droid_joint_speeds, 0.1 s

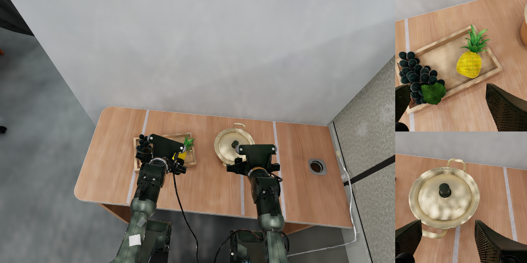R joints 3 51 -36 -1 38 -3, 252 -136 181, 67 6 -74, 12 -99 3, 59. L joints -4 52 -37 4 45 7, 233 152 171, 59 2 -81, -17 -97 -15, 85. Camera -90 25 931, 50 3 -86, 10 -99 3

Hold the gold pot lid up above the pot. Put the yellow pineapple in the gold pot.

[0.09, 0.77, -0.62, 0.00, 0.29, 0.08, 0.43, -0.11, 0.83, -0.59, 0.02, 0.43, 0.07, 0.15]
